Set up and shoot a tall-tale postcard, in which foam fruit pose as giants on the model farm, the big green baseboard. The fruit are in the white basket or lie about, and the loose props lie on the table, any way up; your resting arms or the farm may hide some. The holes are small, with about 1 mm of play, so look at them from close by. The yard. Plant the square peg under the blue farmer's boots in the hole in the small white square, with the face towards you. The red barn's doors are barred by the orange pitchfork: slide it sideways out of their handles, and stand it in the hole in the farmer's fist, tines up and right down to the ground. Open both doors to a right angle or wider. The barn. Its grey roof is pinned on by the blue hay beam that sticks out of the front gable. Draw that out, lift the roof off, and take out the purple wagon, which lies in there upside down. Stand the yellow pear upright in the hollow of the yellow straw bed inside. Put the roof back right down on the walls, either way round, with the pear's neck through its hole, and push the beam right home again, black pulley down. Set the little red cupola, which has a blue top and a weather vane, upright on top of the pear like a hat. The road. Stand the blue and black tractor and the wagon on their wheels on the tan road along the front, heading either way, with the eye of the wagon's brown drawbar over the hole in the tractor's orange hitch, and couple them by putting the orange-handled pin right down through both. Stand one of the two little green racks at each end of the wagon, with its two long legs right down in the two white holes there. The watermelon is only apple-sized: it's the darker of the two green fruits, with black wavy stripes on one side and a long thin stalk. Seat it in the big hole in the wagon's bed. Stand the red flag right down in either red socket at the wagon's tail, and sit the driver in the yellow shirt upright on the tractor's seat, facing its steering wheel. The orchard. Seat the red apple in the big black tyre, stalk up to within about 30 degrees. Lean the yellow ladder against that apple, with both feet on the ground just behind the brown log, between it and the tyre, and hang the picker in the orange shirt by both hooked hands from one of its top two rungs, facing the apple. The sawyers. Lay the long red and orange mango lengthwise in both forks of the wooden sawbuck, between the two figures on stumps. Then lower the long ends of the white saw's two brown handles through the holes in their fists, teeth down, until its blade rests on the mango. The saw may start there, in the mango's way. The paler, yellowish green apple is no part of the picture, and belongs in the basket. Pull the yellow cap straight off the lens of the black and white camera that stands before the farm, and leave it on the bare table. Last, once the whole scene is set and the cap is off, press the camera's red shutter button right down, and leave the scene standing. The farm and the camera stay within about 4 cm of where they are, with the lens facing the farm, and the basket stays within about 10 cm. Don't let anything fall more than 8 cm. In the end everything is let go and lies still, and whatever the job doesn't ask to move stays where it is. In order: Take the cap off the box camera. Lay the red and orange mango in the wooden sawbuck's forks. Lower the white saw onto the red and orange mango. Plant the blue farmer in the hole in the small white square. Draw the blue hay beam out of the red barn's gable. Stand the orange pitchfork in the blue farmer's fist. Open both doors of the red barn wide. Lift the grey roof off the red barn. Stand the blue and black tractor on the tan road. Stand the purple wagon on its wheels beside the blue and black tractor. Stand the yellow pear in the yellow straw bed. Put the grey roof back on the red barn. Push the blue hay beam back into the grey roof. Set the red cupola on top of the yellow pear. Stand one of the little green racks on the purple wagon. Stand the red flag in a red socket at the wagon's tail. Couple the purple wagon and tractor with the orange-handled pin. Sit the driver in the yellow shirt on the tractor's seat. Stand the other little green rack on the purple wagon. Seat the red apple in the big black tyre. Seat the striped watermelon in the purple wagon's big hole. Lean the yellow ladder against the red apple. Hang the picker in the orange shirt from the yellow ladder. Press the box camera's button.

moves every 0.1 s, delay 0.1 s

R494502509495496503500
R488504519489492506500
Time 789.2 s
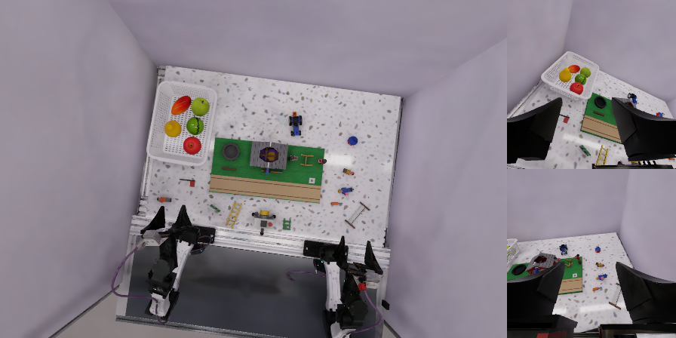C587 R593768201518494598598508483087 L431772227489501599592463511087

R475510534479486511492
R463512545471481515492
R451517547466480517489
R443522544464480517494
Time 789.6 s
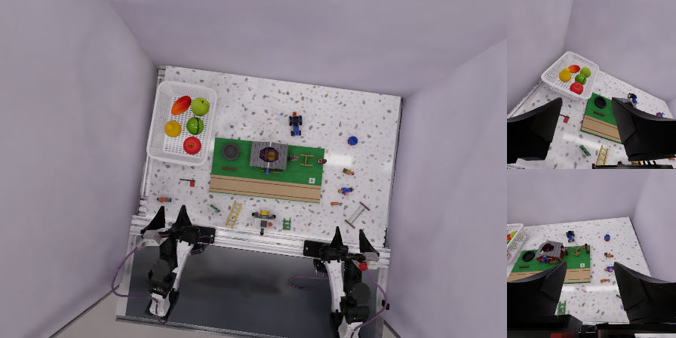C587 R586772212505518598599513492079 L431772227489501599592463511087

R437527535463483516492
R439528529462489514495
R437530520463492511500
R433532514463492509500
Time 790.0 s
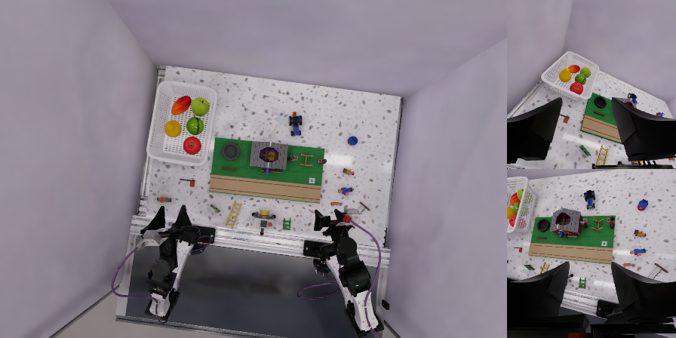C587 R567783226483557580597524503071 L431772227489501599592463511087

R434536504464495505500
R436537498464497503500
R437537490466499499500
R439539486467500497500
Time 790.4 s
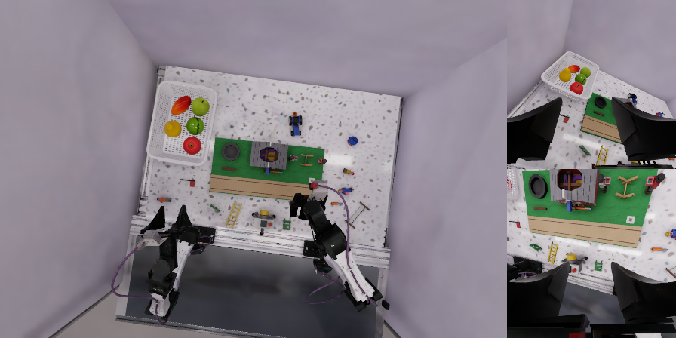C587 R545798230478585548597525501071 L431772227489501599592463511087

R442542479468502493500
R446544474469503490500
R454540470473504488500
R460537469476504487500
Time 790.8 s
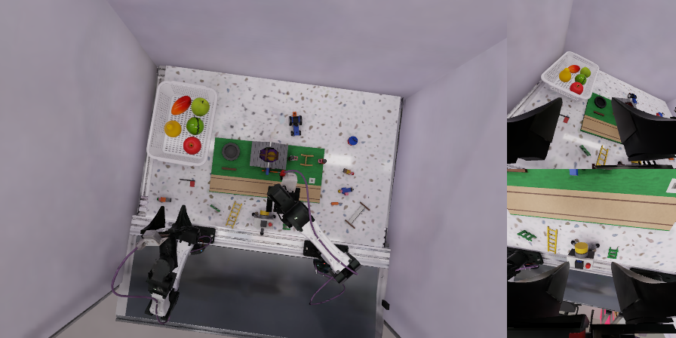C587 R526814226486598517599515496071 L431772227489501599592463511087

R473529472482504489500
R482523476487504491500
R492516483492503495500
R498511489496503497500
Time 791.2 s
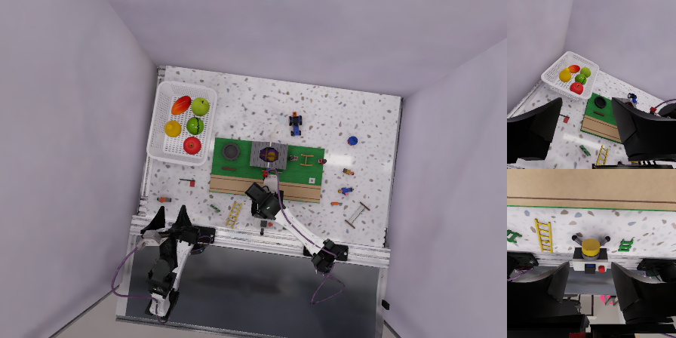C587 R516827219497600499600502492071 L431772227489501599592463511087

R501509493498502499500
R503510493
R502506494
R501501495
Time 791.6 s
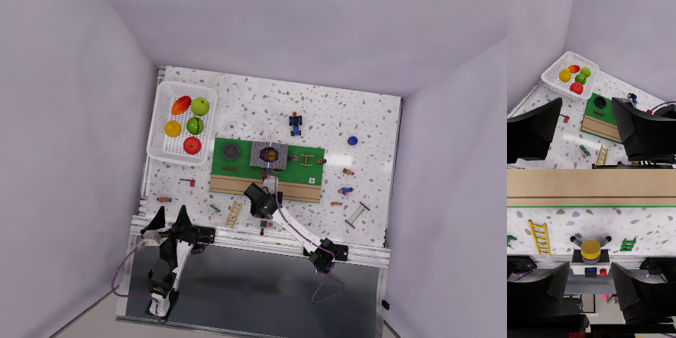C587 R516831218499600497600501490071 L431772227489501599592463511087

R500498496
R501498495
R502497494
R502497494
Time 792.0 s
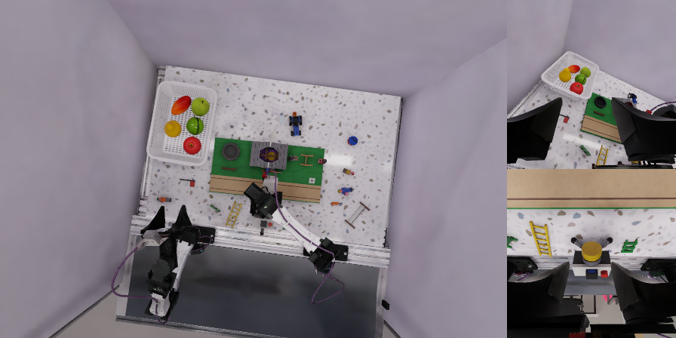C587 R515831218498600497599501490071 L431772227489501599592463511087

R502498495
R502498496
R503498497
R503498498
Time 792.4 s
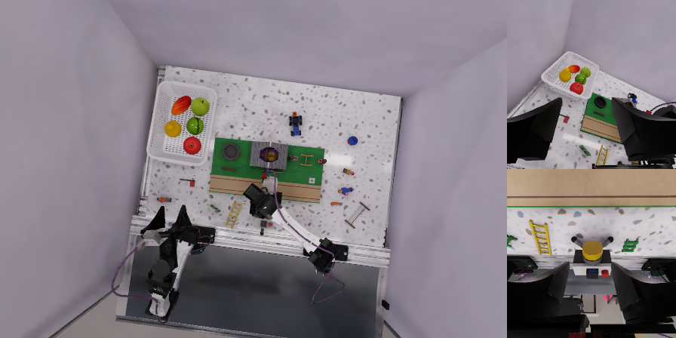C587 R515831218498600497600501490071 L431772227489501599592463511087

R503498498
R502498499
R501498499
R500497500
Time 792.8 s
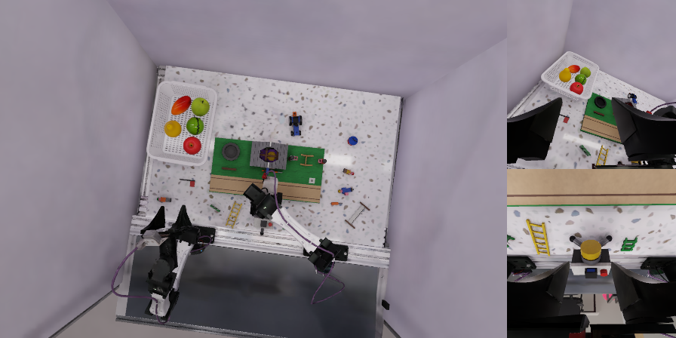C587 R516831217499600496600500490071 L431772227489501599592463511087

R500497500
R500498500
R499498501
hold
hold
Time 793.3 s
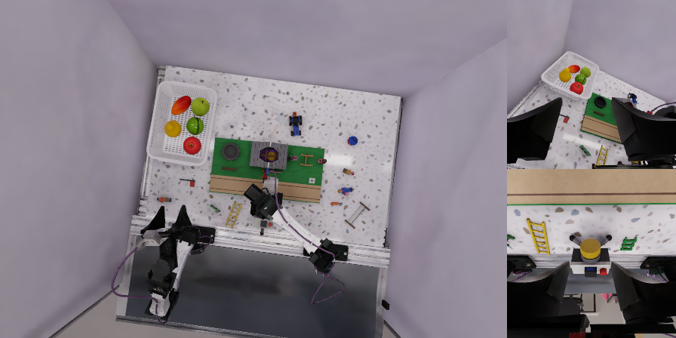C587 R516831217499600497600501490071 L431772227489501599592463511087

hold
R499508498
R499516495
R499522496
R496521500
R493517505502500503500
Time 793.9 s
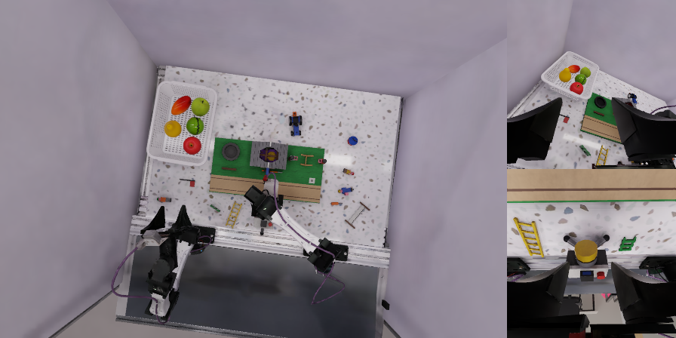C587 R518835214502600494600498491071 L431772227489501599592463511087

R492514506502500503500
R493514505502500503500
R495514504
R495513504
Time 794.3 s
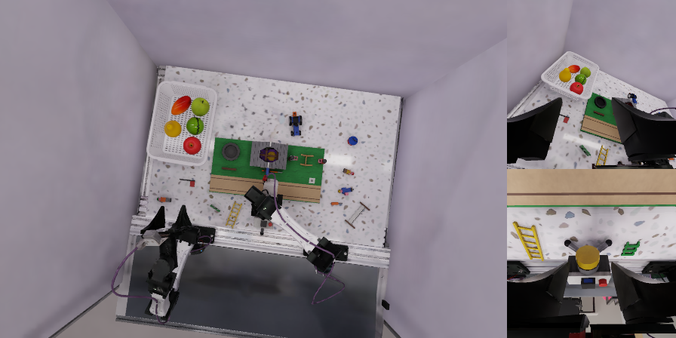C587 R517838215500600496600500491071 L431772227489501599592463511087

R495512504
R495512505
R496512504
R496510503
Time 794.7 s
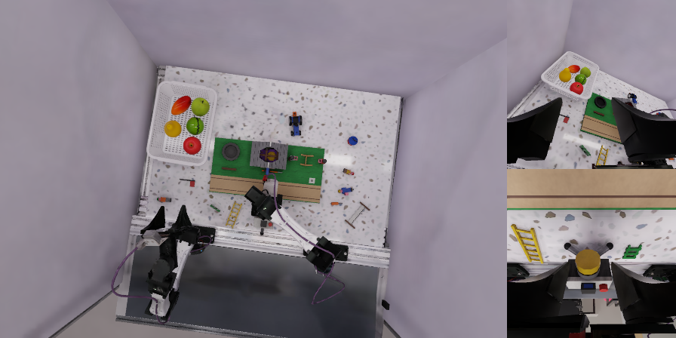C587 R516840215499600496600500491071 L431772227489501599592463511087

R497509503
R497508503
R497508503
R497507503
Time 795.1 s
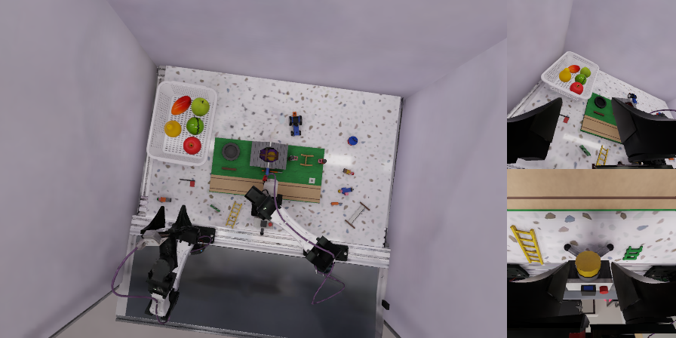C587 R516841215499600496600501491071 L431772227489501599592463511087

R497507503
R498507502
R499506501
R500506500
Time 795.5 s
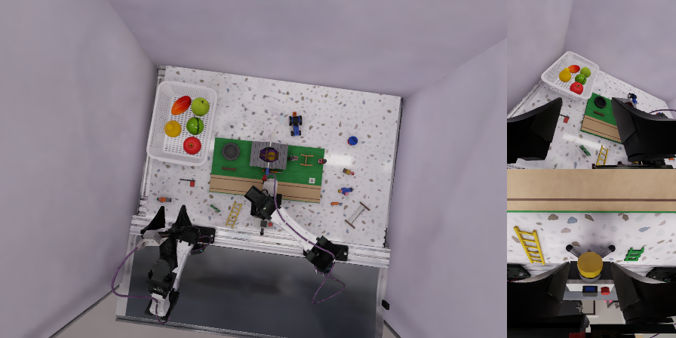C587 R516841216498600497600502491071 L431772227489501599592463511087

R501504500
R501502500
hold
hold
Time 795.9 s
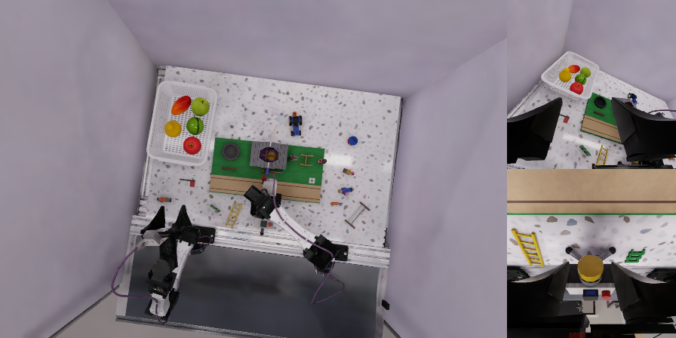C587 R516843216499600496600501491071 L431772227489501599592463511087

hold
R501500500500501499460
R501500500500501500460
R500500500500500500470
R500500500500500500491
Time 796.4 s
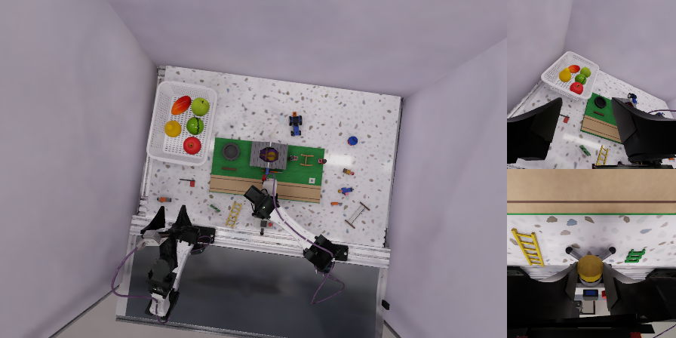C587 R516843216499600496600501491039 L431772227489501599592463511087

R500499500500500500491
R500500500500500500491
R501500506
R501500511
R501500516
R501500518
R501500519
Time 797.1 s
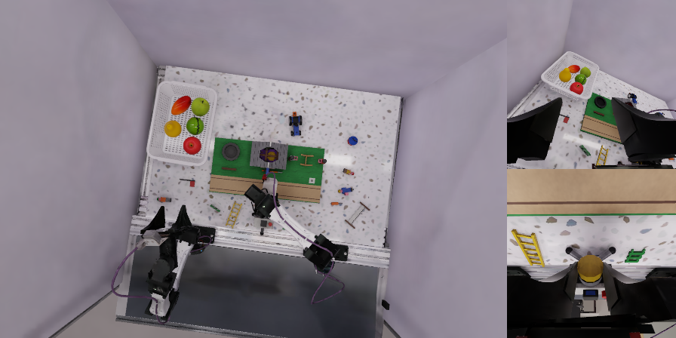C587 R516843216499600495599501490040 L431772227489501599592463511087

R501499518
R501499517
R501499517502498500490
R501499515
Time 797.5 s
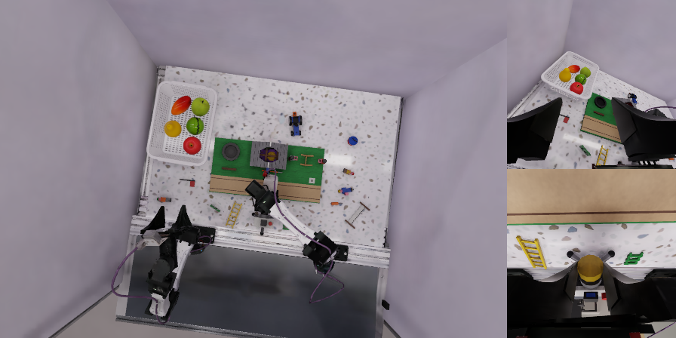C587 R516843219499600494599501489040 L431772227489501599592463511087

R501499515503498500490
R499497515503498500490
R498494514504498501490
R497493513504498501490
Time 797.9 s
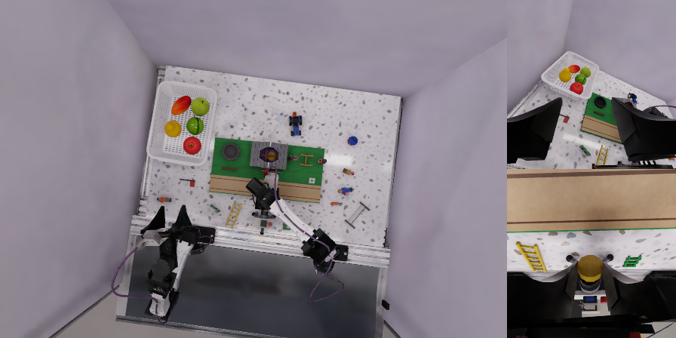C587 R517844221499600493599500489040 L431772227489501599592463511087

R499494510503498501490
R499494510503498500490
R499494510503498500490
R499494509503498500490
R501495507503498500490
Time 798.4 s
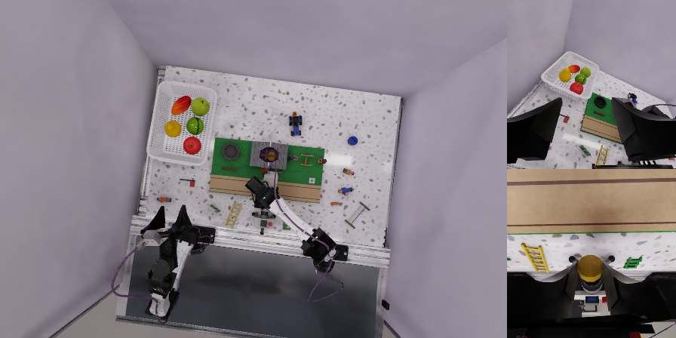C587 R516844223498600495599501489040 L431772227489501599592463511087

R503497503
R502498501
R501498500
R501498499
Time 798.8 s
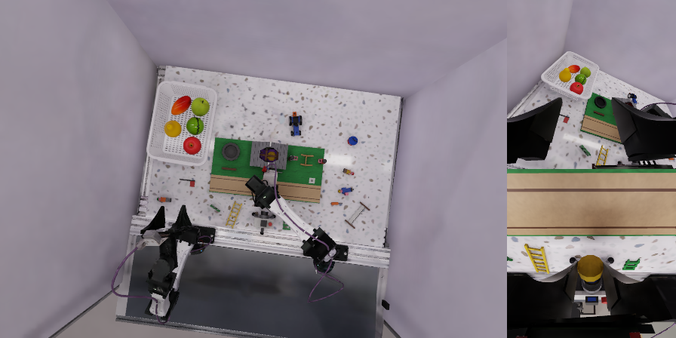C587 R516843224499600496600501491040 L431772227489501599592463511087

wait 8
R502489508501501501490
R504479517503502502490
R510458531505503504490
R516443541508504505490
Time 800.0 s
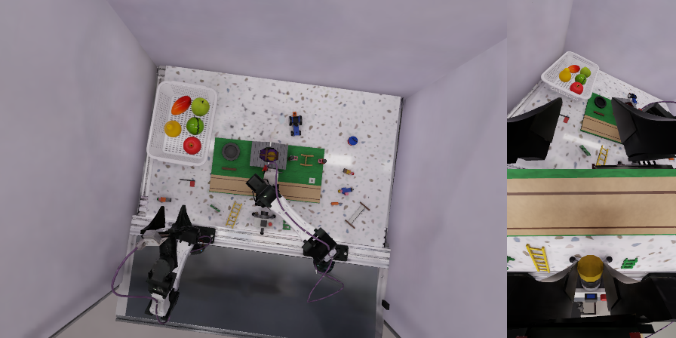C587 R517841227498600497599501489040 L431772227489501599592463511087

R528438547509504504490
R539439547510504503490
R549455548512504502490
R555471551514505501490
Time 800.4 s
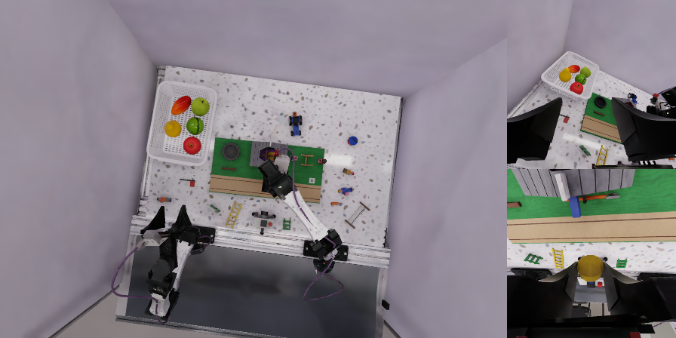C587 R524823244492599509598510482040 L431772227489501599592463511087

R559487552516505500490
R560495556518505500490
R561500557521505499490
R563501556522505498490
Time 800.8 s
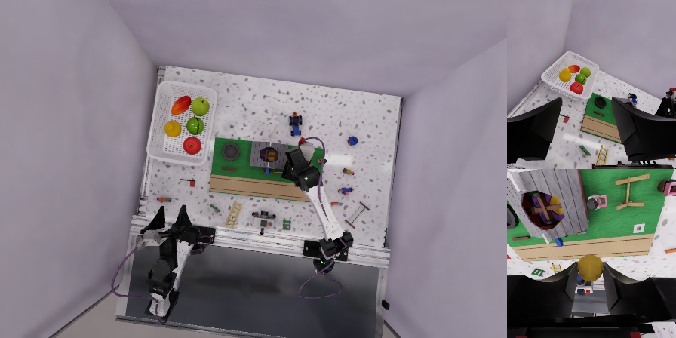C587 R544818259493598521596512473040 L431772227489501599592463511087

R566499553523505496490
R568496552524505495490
R572493547524506493490
R574491543524506492490
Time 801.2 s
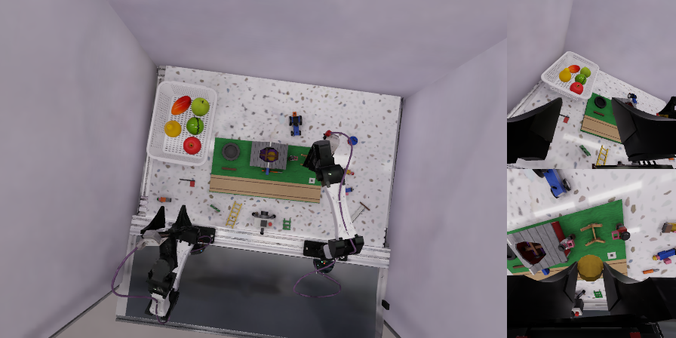C587 R566820271499593536593514466040 L431772227489501599592463511087

R577489537523506490490
R579488533523507488490
R581487526522507486490
R582488520521508485490
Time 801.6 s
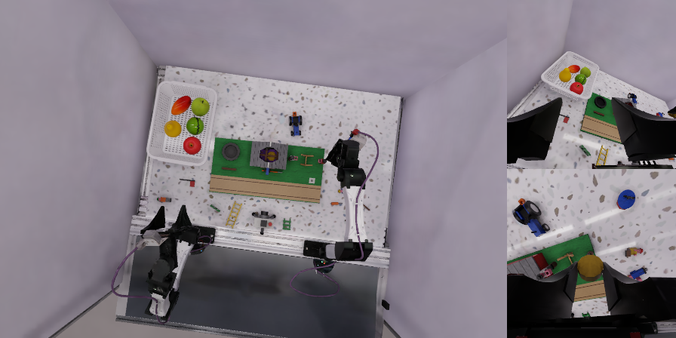C587 R590819278511586550590512458040 L431772227489501599592463511087

R582496516520508484490
R581505515520508483490
R575522514518507483490
R570533515517507484490
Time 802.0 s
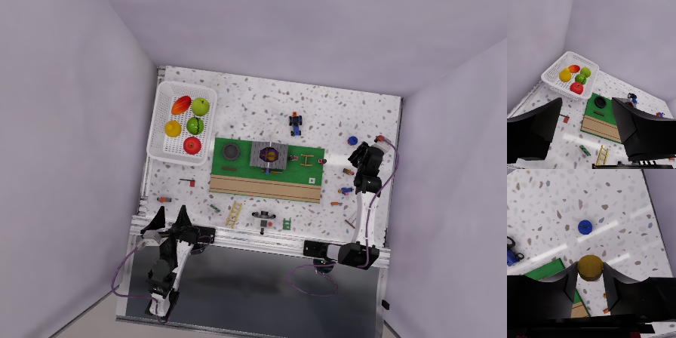C587 R615823278527578557586507449040 L431772227489501599592463511087

R560536512517506484490
R555536509516505485490
R543533507514504487490
R535528507512503488490
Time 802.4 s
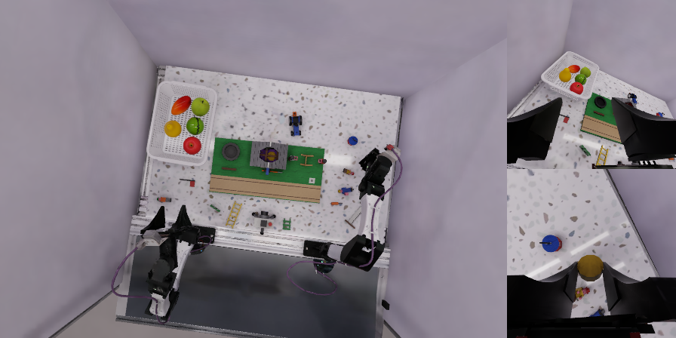C587 R632837274540570559582502443040 L431772227489501599592463511087

R523519512511501490490
R514514515510500492490
R509511514508499494490
R507509511507500496490
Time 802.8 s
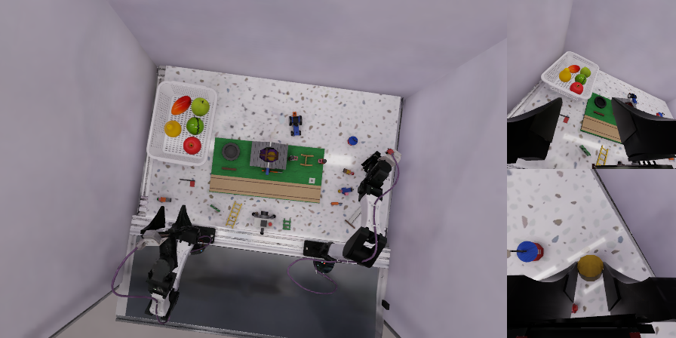C587 R638844274545564562581500441040 L431772227489501599592463511087

R505507509506500496490
R505505508505500497490
R504504507504500497490
R504505506503500498490
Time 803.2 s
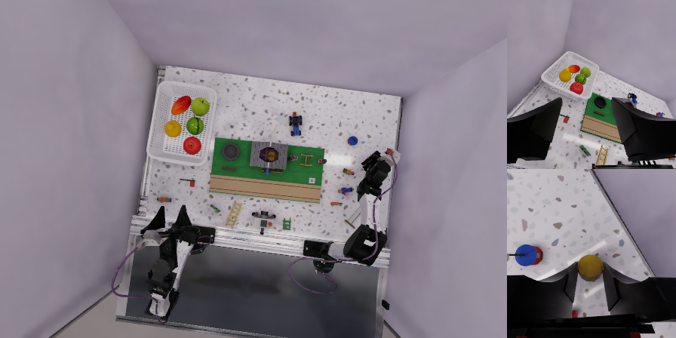C587 R639845275546562563581500441040 L431772227489501599592463511087

R503505505503500498490
R503505505503500498490
R503504504503500498490
R502501504502500498490
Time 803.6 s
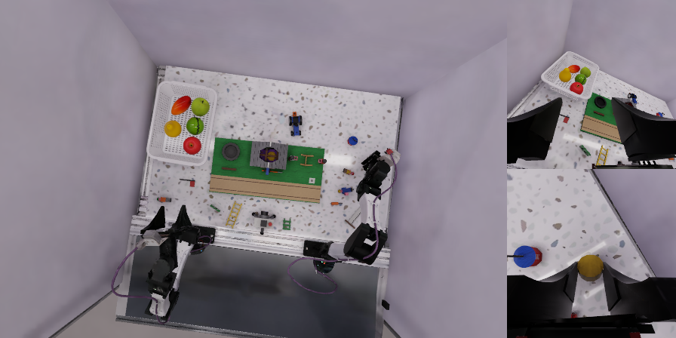C587 R639847276547561564581500441040 L431772227489501599592463511087

R502497504503500498490
R502496504
R500497502
hold
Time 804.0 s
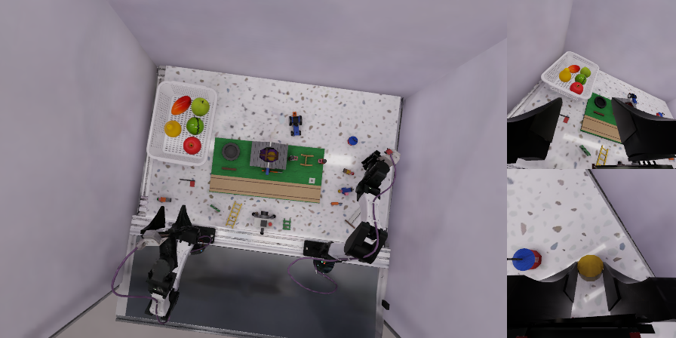C587 R640846277548559565581500441040 L431772227489501599592463511087

hold
R499501499
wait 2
R499505499
R499510499499499501490
R499512499
R499513499
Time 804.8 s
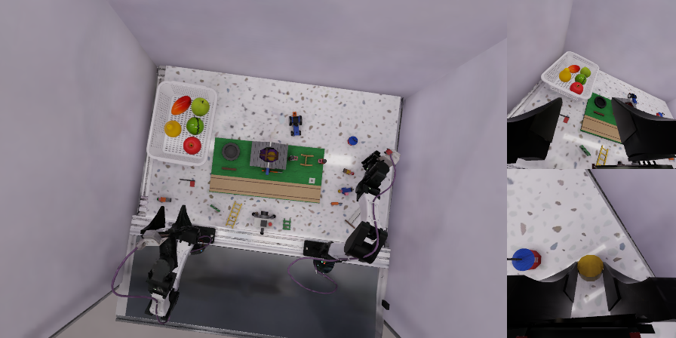C587 R640847277548559565581500441040 L431772227489501599592463511087

R499510501
R499507502
R500505503
R500506503
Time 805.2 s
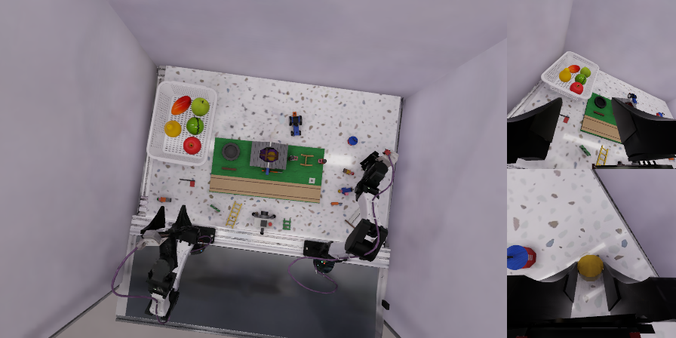C587 R640851276547560564581499441040 L431772227489501599592463511087

R500505502
R499503502
R499501502
R499500502
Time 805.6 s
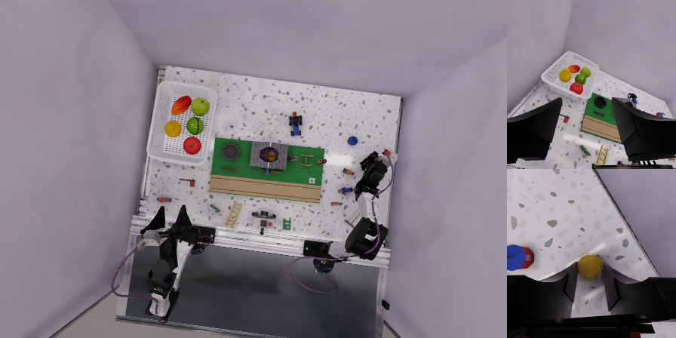C587 R640852276547560565581499441040 L431772227489501599592463511087

R499500502500499500514
R499500502500499500514
R499501502500499500512
hold
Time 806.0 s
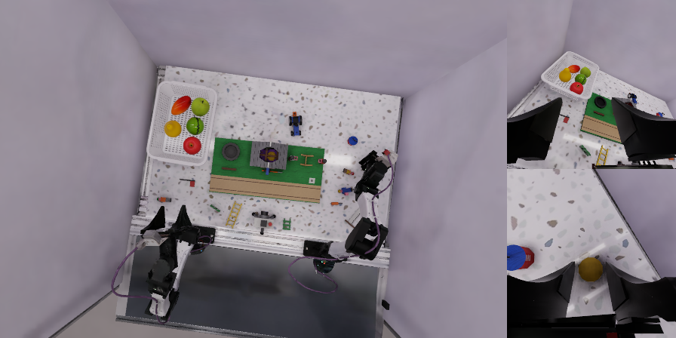C587 R640852276548560565581499441052 L431772227489501599592463511087

hold
hold
hold
R496497495500500501500
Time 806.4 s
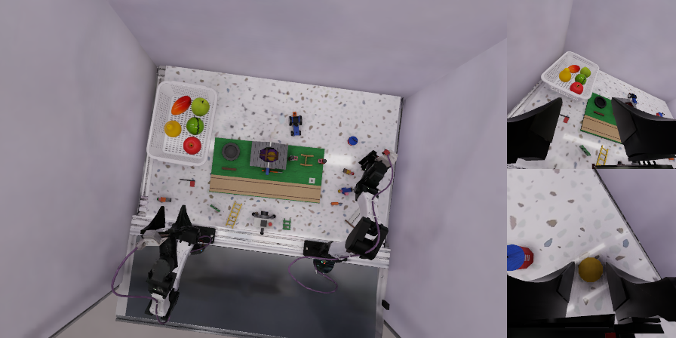C587 R640852276547560565581499441052 L431772227489501599592463511087

R493495489499500502500
R490486486
R489474485500500501500
R489465488
R491466489502500500500
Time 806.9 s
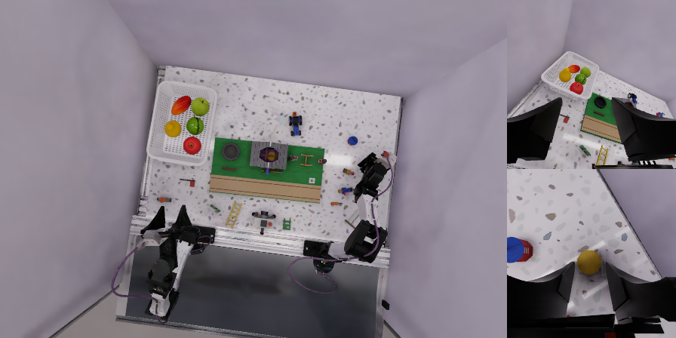C587 R638850273547561564581499441052 L431772227489501599592463511087

R491478489
R490489488
R491496489
R492497491
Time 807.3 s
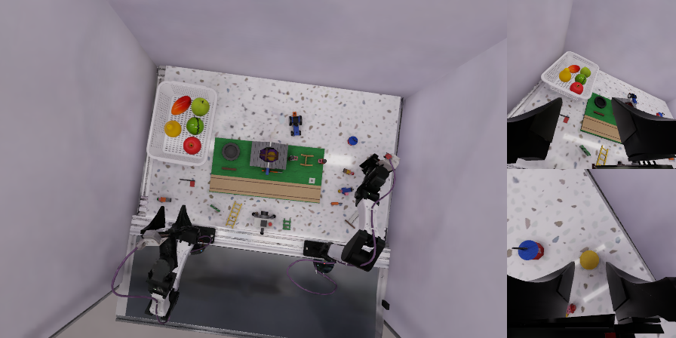C587 R638843272548559566581499441052 L431772227489501599592463511087

R493495494
R494494495
R494493496
R494493496
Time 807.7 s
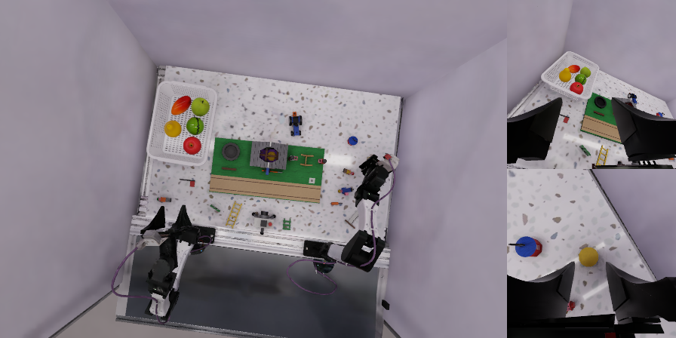C587 R637844271547560564581499442052 L431772227489501599592463511087

R495494497
R497497498
R498501498
R499503498
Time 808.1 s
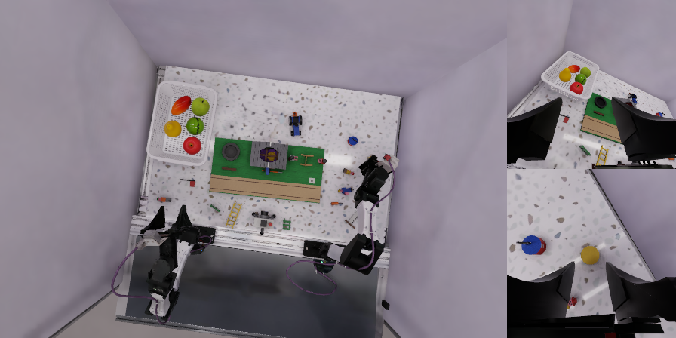C587 R636841270547560565582499442052 L431772227489501599592463511087

R500502499
hold
hold
hold
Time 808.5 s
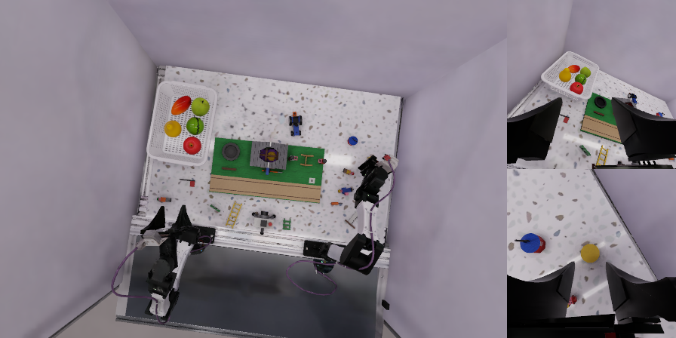C587 R635842270546561565581499442052 L431772227489501599592463511087

R497489495499497500500 L505496511496502507500
R493478490497492500500 L510492522492503514500
R485459478495485501500 L517488546485507525491
R480444470494479501500 L522483565480510534491
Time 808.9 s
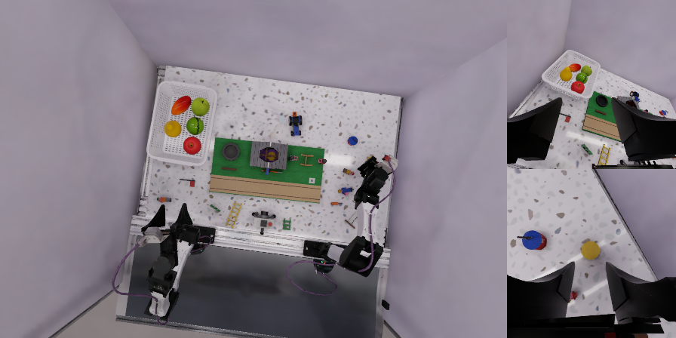C587 R634840268544562565583500444052 L432773230490506599594468512086

R473439461493475501500 L522486578480515537488
R470440456493474501500 L520490583482518536494
R462450451492473502500 L512497581486519532493
R456459447491472502500 L508497579489521529500
